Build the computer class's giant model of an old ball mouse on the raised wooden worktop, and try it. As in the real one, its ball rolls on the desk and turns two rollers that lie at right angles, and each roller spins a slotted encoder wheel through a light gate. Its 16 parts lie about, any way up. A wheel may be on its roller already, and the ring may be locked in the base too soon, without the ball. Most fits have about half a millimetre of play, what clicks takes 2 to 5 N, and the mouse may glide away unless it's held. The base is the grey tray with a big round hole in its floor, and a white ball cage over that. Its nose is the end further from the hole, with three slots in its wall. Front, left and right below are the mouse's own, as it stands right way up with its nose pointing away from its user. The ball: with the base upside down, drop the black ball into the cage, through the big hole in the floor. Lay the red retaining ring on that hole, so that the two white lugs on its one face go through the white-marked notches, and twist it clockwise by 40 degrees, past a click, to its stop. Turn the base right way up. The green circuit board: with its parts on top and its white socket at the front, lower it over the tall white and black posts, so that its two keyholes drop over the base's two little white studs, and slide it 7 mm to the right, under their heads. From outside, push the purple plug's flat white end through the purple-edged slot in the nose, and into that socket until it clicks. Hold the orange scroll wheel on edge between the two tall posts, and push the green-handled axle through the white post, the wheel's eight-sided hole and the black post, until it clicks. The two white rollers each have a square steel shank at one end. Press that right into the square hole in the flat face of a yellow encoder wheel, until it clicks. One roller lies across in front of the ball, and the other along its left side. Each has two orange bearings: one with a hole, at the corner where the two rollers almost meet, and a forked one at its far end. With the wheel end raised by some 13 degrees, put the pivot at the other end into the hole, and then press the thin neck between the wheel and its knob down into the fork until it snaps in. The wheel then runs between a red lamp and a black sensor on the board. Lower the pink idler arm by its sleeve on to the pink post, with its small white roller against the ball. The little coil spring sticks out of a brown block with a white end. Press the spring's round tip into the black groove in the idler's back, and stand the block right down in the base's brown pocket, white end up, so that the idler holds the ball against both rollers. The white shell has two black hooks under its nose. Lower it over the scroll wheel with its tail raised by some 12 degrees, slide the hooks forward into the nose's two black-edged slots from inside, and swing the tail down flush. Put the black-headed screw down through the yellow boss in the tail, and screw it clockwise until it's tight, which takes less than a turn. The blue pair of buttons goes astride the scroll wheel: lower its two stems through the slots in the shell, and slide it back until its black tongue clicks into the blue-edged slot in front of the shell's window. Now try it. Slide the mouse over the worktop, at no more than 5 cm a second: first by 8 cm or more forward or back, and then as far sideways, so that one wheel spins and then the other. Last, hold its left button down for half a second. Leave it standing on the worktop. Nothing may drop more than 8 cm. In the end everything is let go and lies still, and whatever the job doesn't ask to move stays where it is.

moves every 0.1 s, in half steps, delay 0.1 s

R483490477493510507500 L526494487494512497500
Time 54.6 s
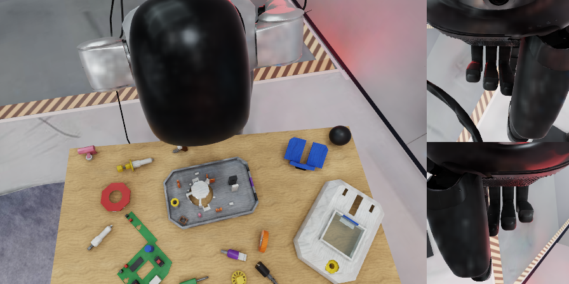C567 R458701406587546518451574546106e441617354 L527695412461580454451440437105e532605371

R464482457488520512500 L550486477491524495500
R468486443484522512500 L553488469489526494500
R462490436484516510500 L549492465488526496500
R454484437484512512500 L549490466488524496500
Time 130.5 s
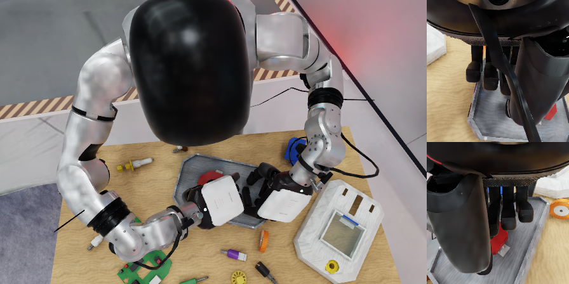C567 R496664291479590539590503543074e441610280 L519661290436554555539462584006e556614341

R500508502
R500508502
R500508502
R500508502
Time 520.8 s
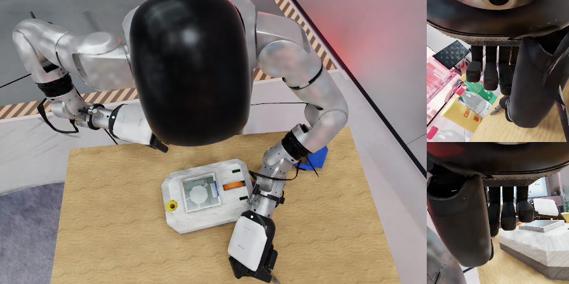C567 R473657325558579518581446477026e413596342 L526677244524595478570499572018e553615314

L488444502
L488454498494500501490
L491468493492500501490
L495482491492500501490
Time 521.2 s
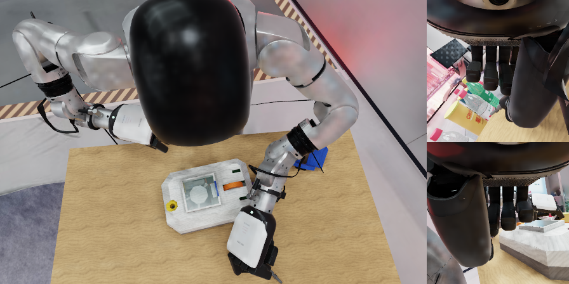C567 R473657325558579518581446477026e413596342 L525672246524595479570498571018e556612315

L497486492494500501490
L497486492494500501490
L497488492
L499490492
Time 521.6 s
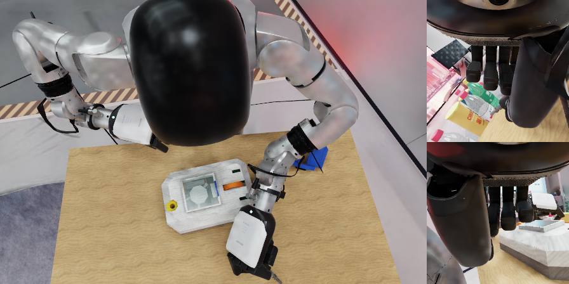C567 R473657325558579518581446477026e413596342 L525671246524595478570499571018e556612315

L499492494
L499496496
hold
hold
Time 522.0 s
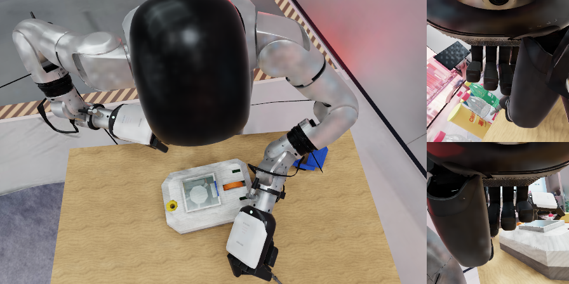C567 R473657325558579518581446477026e413596342 L525670245524594477570500571018e557612314

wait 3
L479486505510498514490
L458472512520496527490
L441464518529494536490
L436464521531494539490
L436464521531496539490
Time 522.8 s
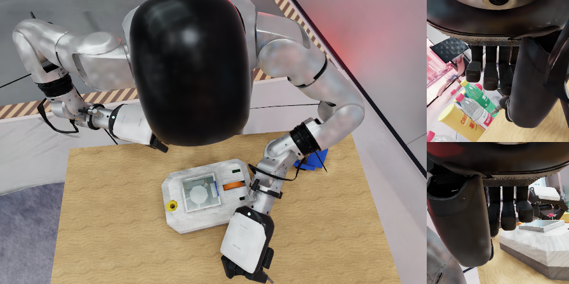C567 R473657325558579518581446477026e413596342 L518665246511599487568503573018e558610313

L438462524531496539490
L438462524531494539490
L438460524529494538490
L440464524529494538490
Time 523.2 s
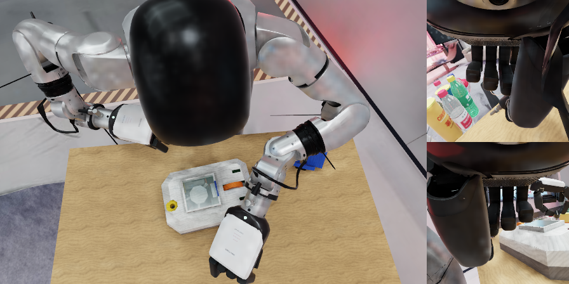C567 R473657325558579518581446477026e413596342 L508659250489599504564504577018e558608310

L438464526529496538490
L437468530529496538490
L439470532527496538490
L441472534525496536490
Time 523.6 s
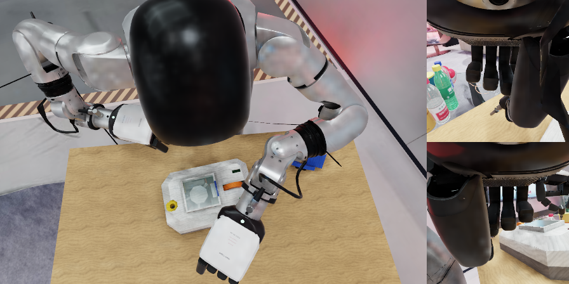C567 R473657325558579518581446477026e413596342 L498654254467593519560504580018e557608309

L444476539525496536490
L446482543528496534490
L445482545528496534490
L445482545525496536490
